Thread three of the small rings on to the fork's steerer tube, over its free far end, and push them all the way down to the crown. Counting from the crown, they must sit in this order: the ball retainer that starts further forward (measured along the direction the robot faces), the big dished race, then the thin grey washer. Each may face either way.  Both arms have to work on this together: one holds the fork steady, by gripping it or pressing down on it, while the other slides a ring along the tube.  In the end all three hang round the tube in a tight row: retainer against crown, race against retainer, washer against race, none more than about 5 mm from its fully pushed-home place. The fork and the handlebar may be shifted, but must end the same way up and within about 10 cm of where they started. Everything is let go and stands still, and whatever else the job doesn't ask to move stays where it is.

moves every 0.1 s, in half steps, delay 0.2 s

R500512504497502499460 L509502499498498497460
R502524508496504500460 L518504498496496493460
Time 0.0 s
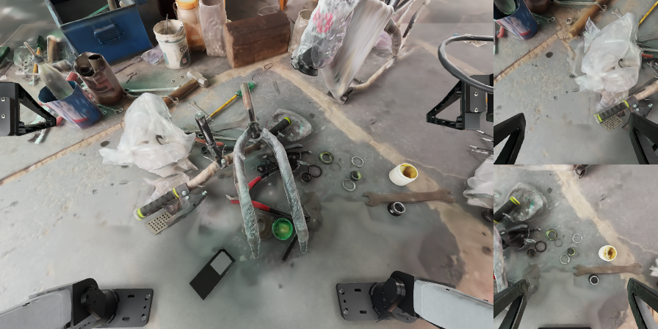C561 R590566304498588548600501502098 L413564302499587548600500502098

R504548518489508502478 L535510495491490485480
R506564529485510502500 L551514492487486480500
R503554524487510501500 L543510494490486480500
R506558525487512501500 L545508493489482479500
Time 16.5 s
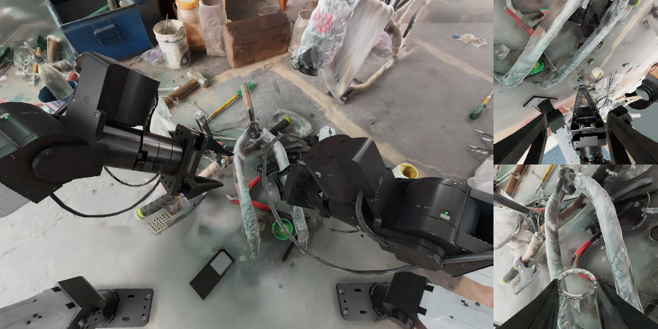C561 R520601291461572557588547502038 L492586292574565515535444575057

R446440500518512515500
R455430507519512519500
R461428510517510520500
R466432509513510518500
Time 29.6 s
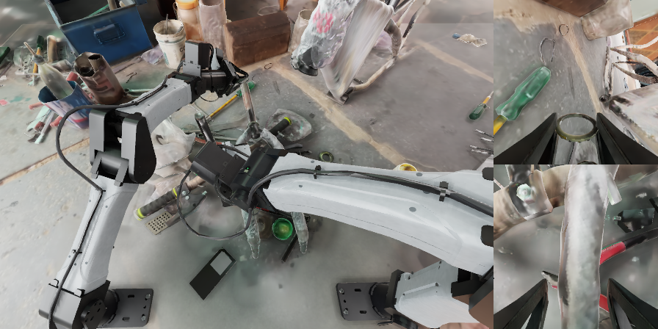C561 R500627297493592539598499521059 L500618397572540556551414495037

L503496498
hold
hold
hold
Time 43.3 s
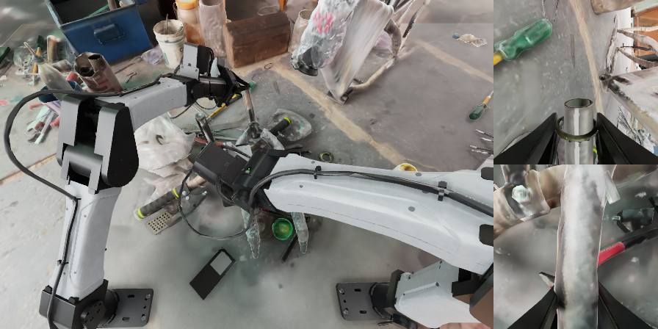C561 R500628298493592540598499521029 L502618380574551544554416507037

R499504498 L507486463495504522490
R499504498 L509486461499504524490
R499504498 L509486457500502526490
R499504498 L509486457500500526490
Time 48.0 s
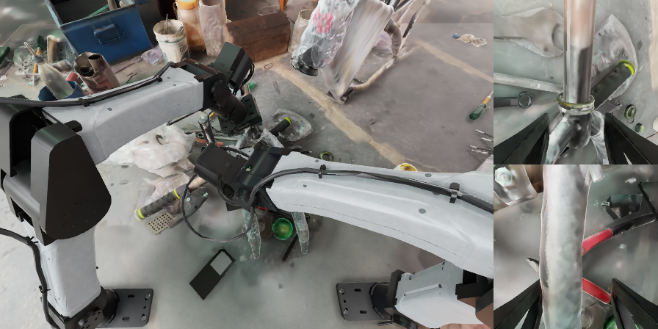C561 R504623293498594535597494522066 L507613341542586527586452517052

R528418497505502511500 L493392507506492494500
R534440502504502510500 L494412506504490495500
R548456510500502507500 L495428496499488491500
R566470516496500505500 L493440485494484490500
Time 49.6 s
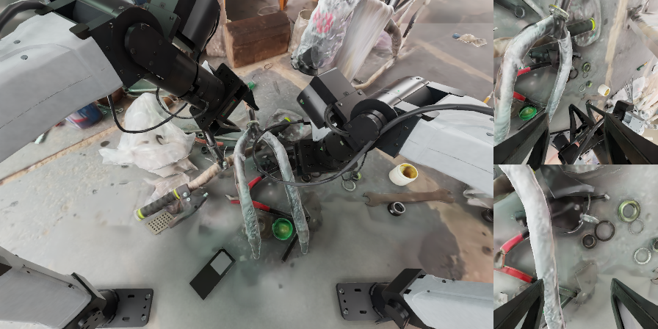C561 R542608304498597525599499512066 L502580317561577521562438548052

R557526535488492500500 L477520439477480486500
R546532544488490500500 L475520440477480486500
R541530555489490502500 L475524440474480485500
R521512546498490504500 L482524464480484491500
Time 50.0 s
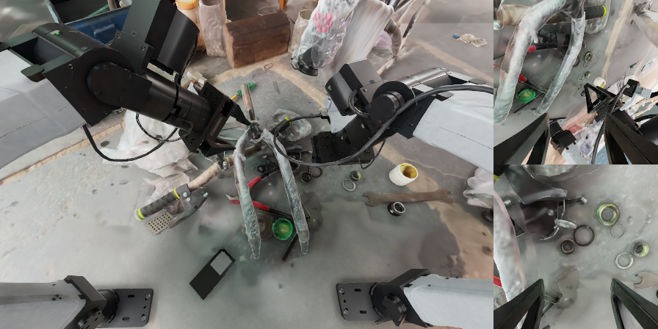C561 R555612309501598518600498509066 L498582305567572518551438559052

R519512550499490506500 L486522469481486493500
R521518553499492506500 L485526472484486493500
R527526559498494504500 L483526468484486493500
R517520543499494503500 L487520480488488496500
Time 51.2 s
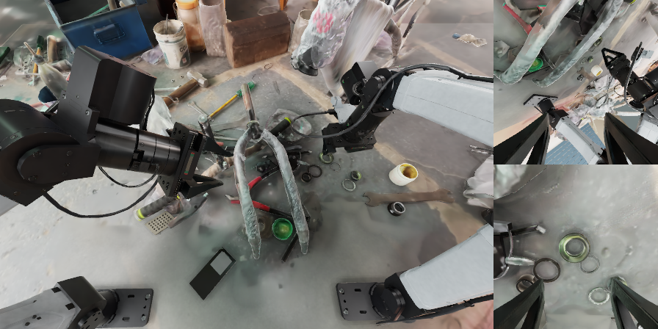C561 R567625324501600509600498510066 L492584290575565515535443574052

R496510517505496504500 L500520512499498506500
R495512510502496503500 L500520512499498506500
R496512505 L500520512500498507500
R497508502 L500520512500496507500
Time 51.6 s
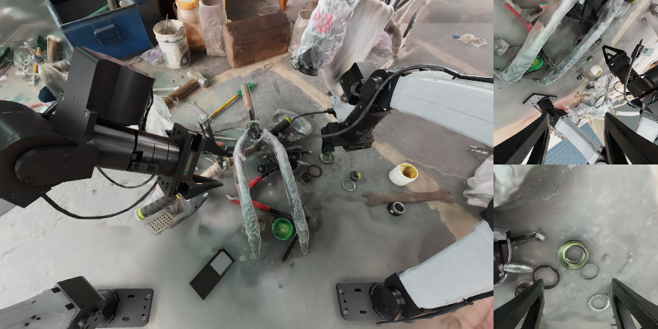C561 R567626326501599511600498510066 L492584290575565515534443575052

R497506502 L499520510500496507500
R497506502 L499516510
R497506502 L497510507
R497506502 L499506506
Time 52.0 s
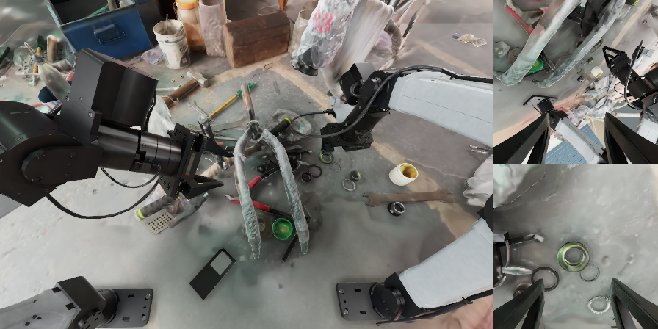C561 R567626326501599511600498510066 L492585291573566515535444575052

R497506499 L499500503
R496506498
R498504497
R498504497
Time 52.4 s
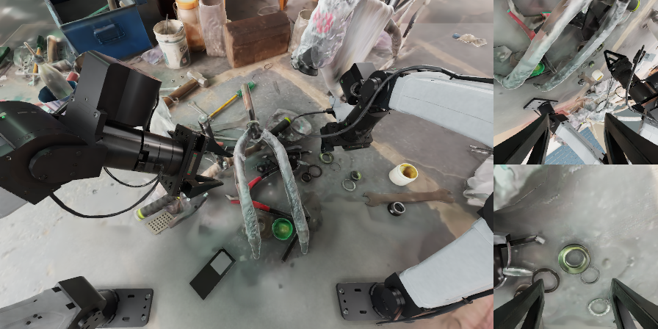C561 R567627327499599512599499511066 L492586292572567516535444575052

R500504496
R501502497
hold
hold
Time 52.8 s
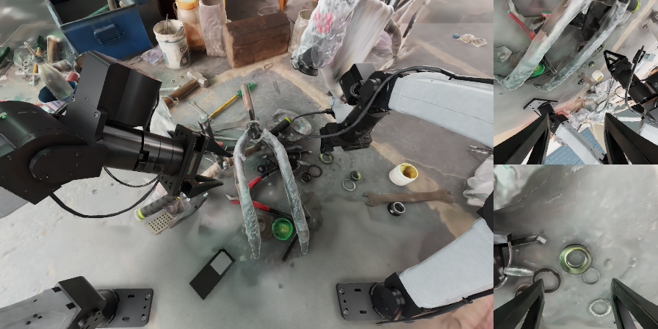C561 R566627326499599511599500511066 L492586292572567516535444575052

hold
R500508500
R501516502
R499532503
R499540503
R500532500
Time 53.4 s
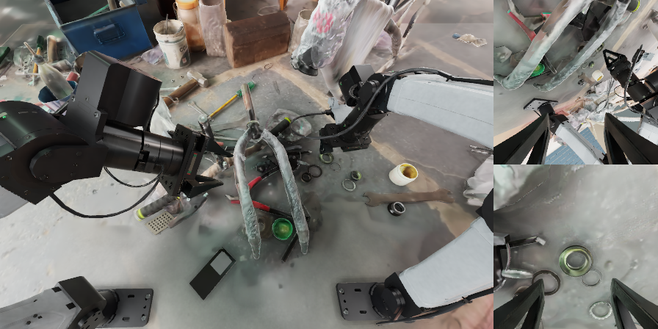C561 R566629327499599512599500511066 L492586292572567516535444575052

R500528500
R499522503
R501524502
R500520500
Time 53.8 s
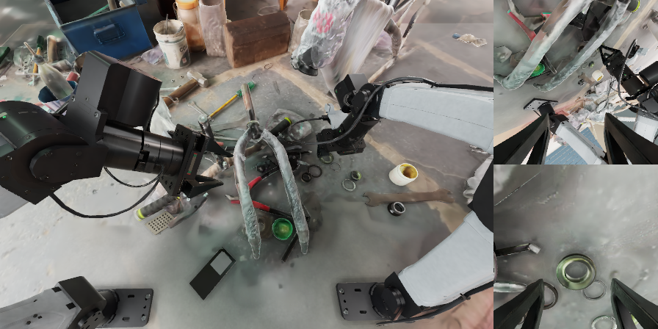C561 R566635327499599511599500511066 L492586292572567516535444575053

R500516500
R501514502
R501512502
R500512500
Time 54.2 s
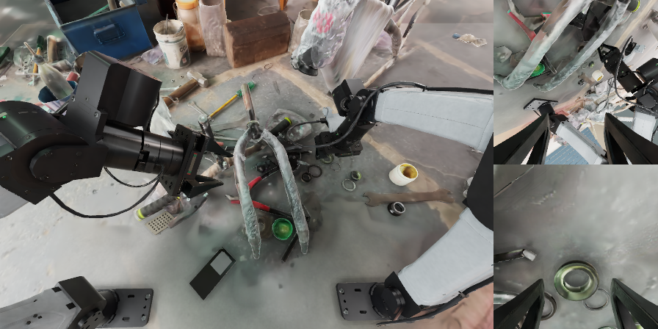C561 R566638328499599511599500511066 L492586292572567516535444575053

R501512502
R501510502
R500508500
R500504500
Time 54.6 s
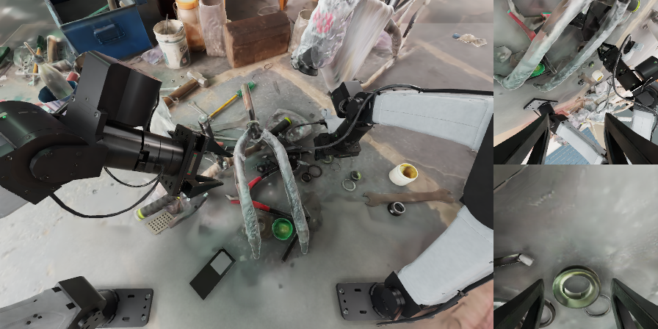C561 R566640328499599511599500511066 L492586292572567516535444575053

hold
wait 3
R500500500500500500495
R500500500500500500495
R500500500500500500493
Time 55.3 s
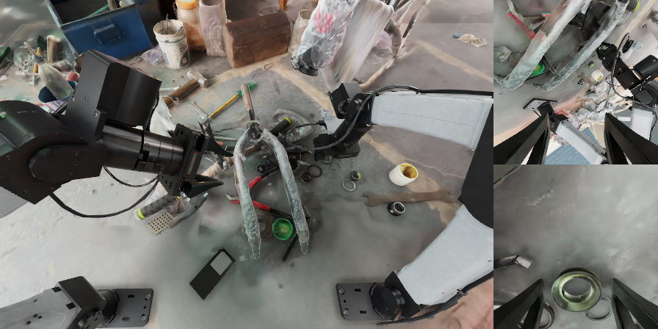C561 R566640328499599511599500511064 L492586292572567516535444575053

R500500500500500500493
R500500500500500500493
R500500500500500500493
R500500500500500500493
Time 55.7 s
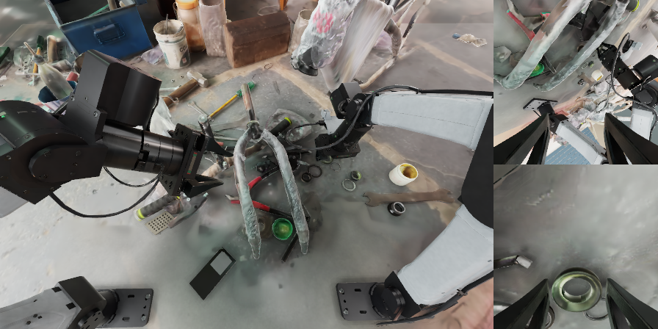C561 R566640328499599511599500511054 L492586292572567516535444575053

R500500500500500500493
R500500500500500500493
R500500500500500500493
R500500500500500500493
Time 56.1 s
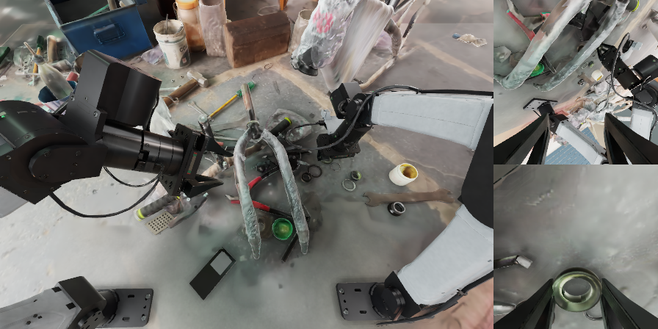C561 R566640328499599511599500511045 L492586292572567516535444575053

R500500500500500500495
R500500500500500500506
hold
hold
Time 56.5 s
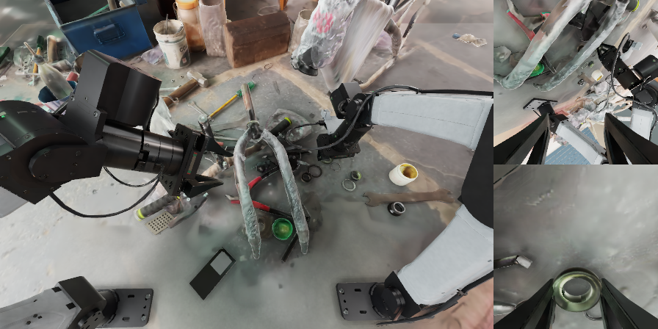C561 R566640328499599511599500511045 L492586292572567516535444575053

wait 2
R500496500
R500492500
R502476499
R501460497
R496434490504502502500
R490408492513502506500
R474382485526506512500
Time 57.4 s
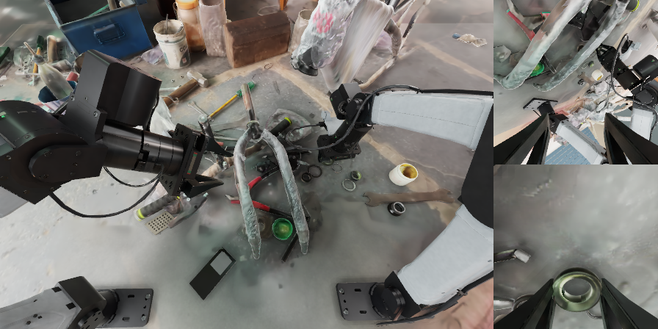C561 R567640324500600506599500511045 L492586292572567516535444575053

R462372472532508518500
R449384444534514524500
R434400428534514528500
R427408423534516533500
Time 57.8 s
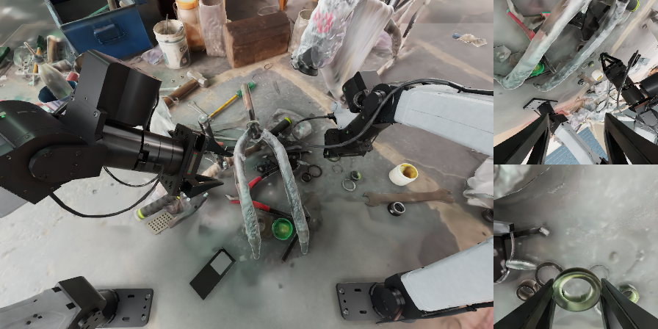C561 R563622318493597521599506508045 L492586292572567516535444575053

R426408426535518535500
R425420436533520534500
R429434445529520532500
R440448457524520527500
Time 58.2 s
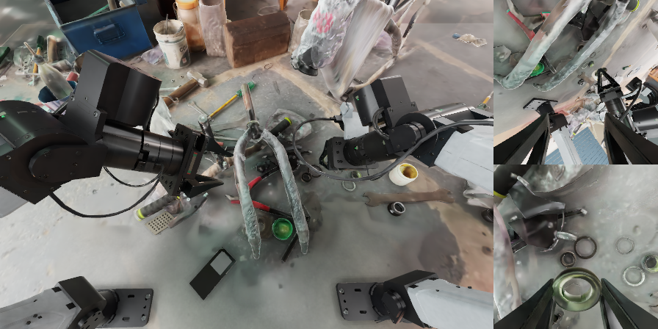C561 R550610306479589540598520507045 L492586292572567516535444575053

R441456461522520524500
R438458468524522523500
R442460470524522523500
R444462474525524522500
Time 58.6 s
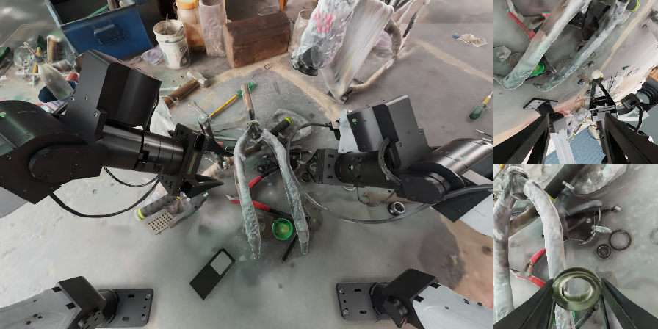C561 R539605300470582549595531507045 L492586292572567516535444575053

R443460476526526524500
R445460480526526524500
R448460480525528522500
R446456481525528522500
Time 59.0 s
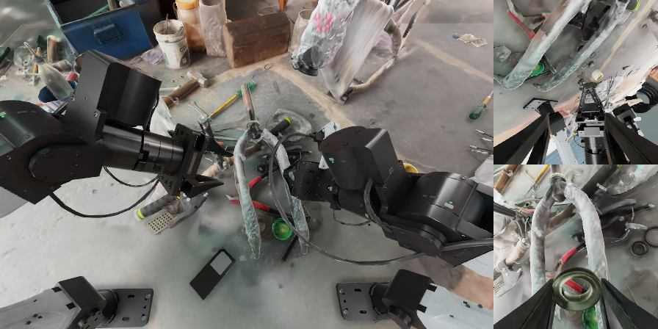C561 R526602295464572559591540507045 L492586292572567516535444575053

R452460487524526520500
R457464496519526516500
R462462500517522516500
R462456503516520514500
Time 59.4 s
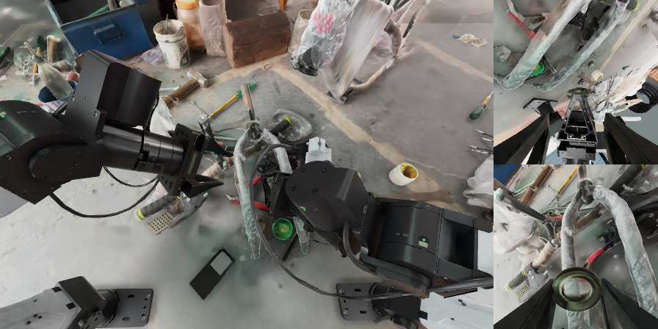C561 R515599290462563568588547506045 L492586292572567516535444575053

R466444507515516517500
R468438508515514517500
R470440509512510516500
R469442507511508514500
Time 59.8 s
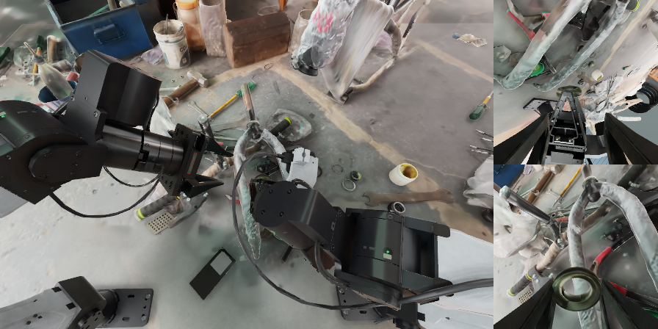C561 R510600289465560572588547504045 L492586292572567516535444575053

R472444508510508513500
R473446505510508513500
R480450505509506511500
R482452504507506512500
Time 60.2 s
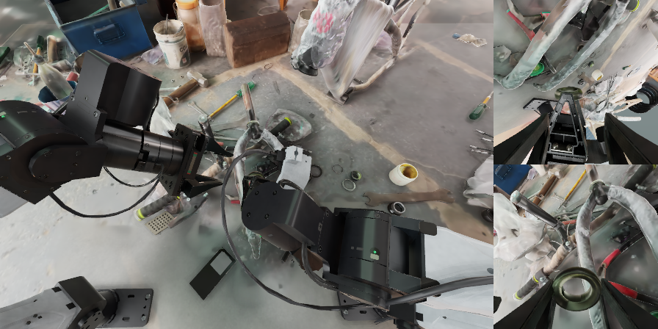C561 R506598290465559573588548503045 L492586292572567516535444575053

R482450504507506512500
R480452503507506512500
R485454502508506509500
R490458504508506509500
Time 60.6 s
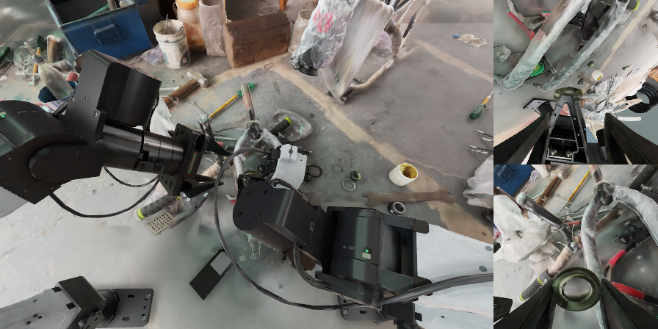C561 R504597290465558573587549503045 L492586292572567516535444575053

R493458504508506509500
R495458503508504509500
R495458503508504509500
R494458501506504510500
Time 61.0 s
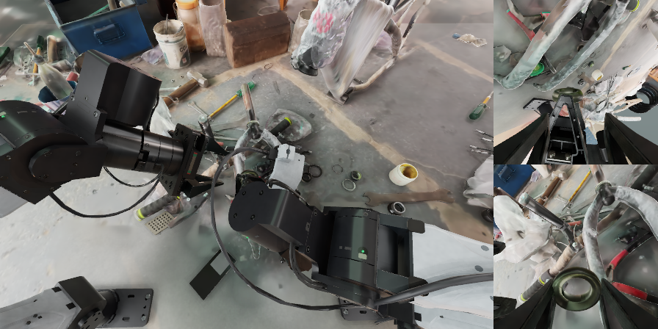C561 R503597290465558574587549503045 L492586292572567516535444575053

R495462503505504509500
R498474501504504507500
R503486501
R502492499
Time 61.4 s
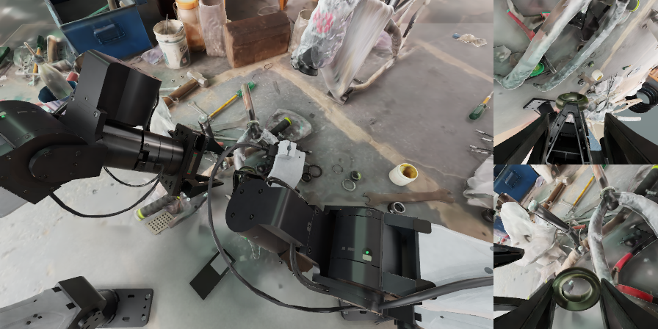C561 R502593290465555576586551503045 L492586292572567516535444575053

R502492499
R502496499
hold
hold
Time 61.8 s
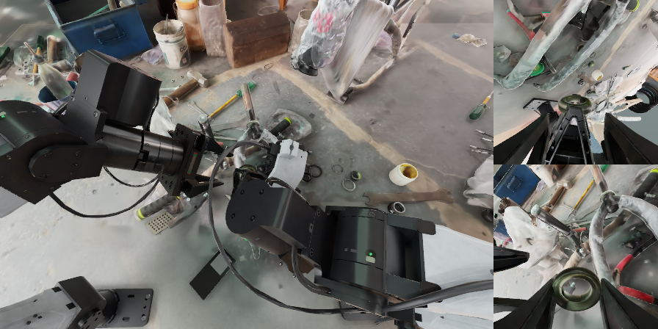C561 R503592290465554576585552502045 L492586292572567516535444575053

hold
hold
L506504499501500497512
L515508498501500497512
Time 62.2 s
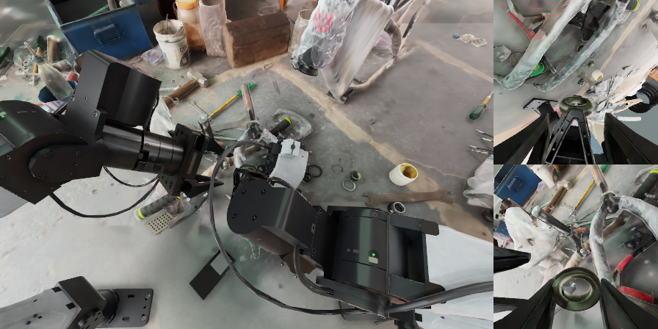C561 R503592290465554576585552502045 L492586292573567516535444575056

L527518498501498497506
L527530495
L521542496495494503500
L509542499494492506500
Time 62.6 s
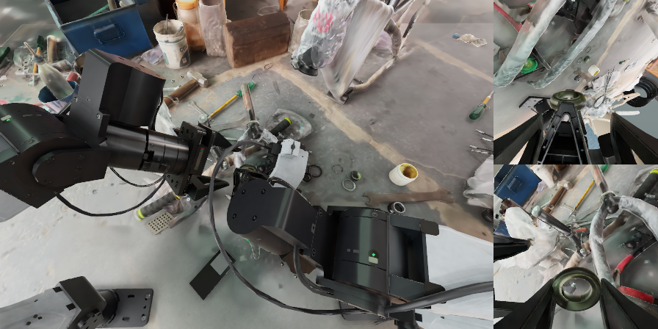C561 R503592290465554576585552502045 L497584291576563517534440572064

L504538502494492506500
L505534504494492506500
L508536505496494505500
L507538503496494505500
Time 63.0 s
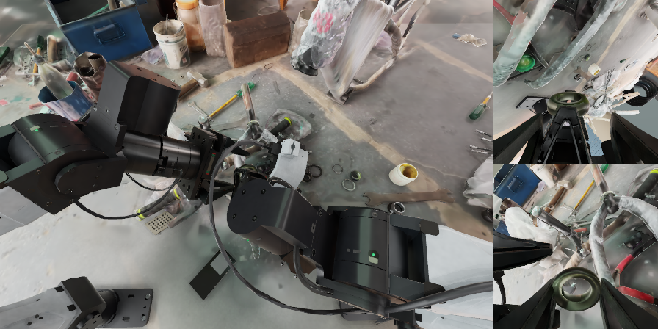C561 R503592290465554576585552502045 L500586291576563517533440573064

L504536502497494507500
L503534501497494507500
L504532502496494505500
L501530502496494505500
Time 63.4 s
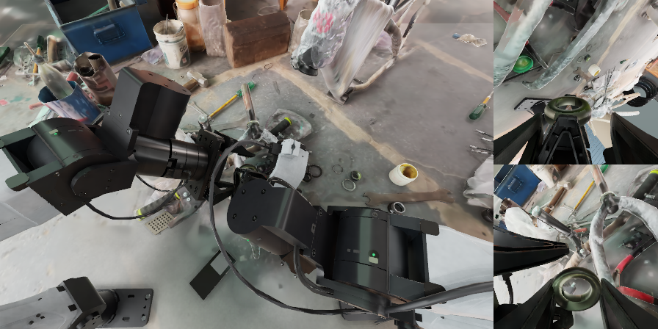C561 R503592290465554576585552502045 L502588291575563517533440573064

L498526501496494505500
L496524500496496505500
L496524500496496505500
L496522500496496505500
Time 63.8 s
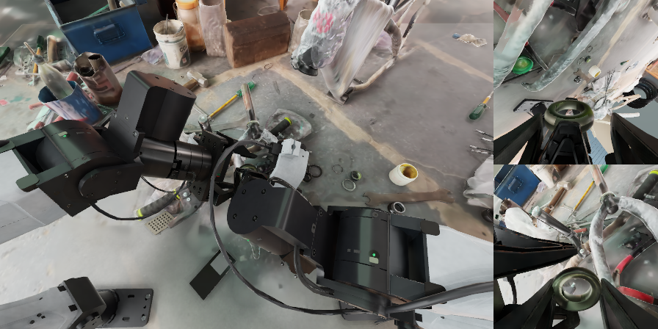C561 R503592290465554576585552502045 L503589291575564518533441574064

L496522500498496504500
L496520500
L496514500
L497506502
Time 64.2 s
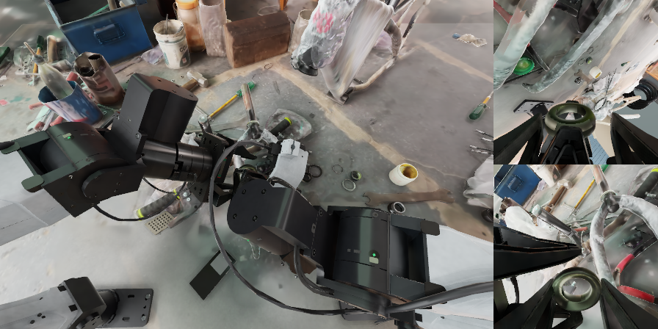C561 R502592290464554576585553503045 L503591291574565517533442575065

hold
hold
hold
hold
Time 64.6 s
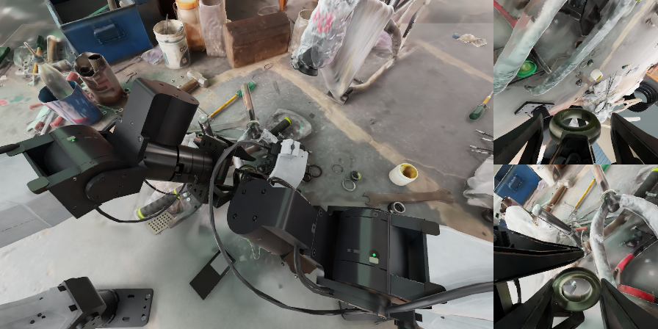C561 R502592290464554576585553503045 L502592291574565518533442575065

hold
L500500500500500500495
L500500500500500500495
L500500500500500500490
L500500500500500500490
L500500500500500500490
L500500500500500500490
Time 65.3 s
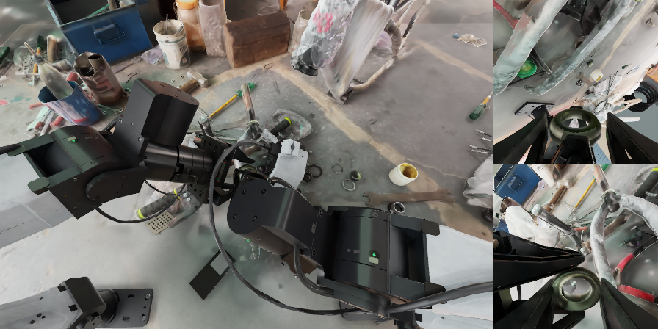C561 R502592290464554576585553503045 L502592291574565518533442575052

L500500500500500500490
L500498500500500500490
L500498500497498499490
L500498500496498498495
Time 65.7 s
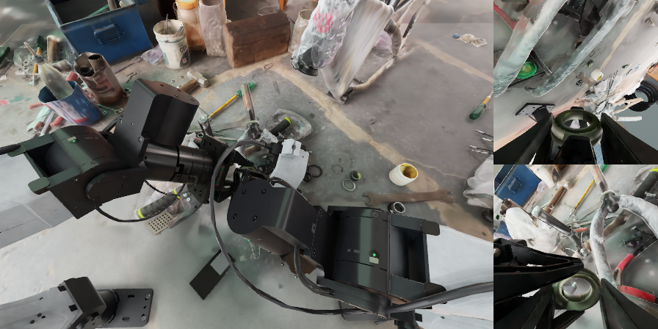C561 R503592290464554576585553502045 L502592291574565518534441573044

L499498498496498498495
L499498498496498500495
L501498497497498499505
L500498500
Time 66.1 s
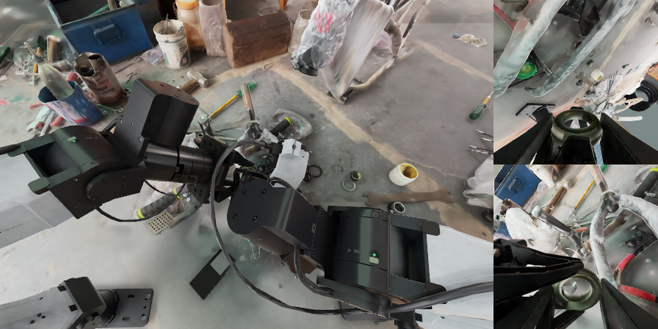C561 R503592290464554576585553502045 L502592291574565518534441573044

hold
R500502500501498497515
R500502500501498497515
R499502498499498498509
R495504496 L504494500503504498500
R495504496495498503500 L504494500504506500500
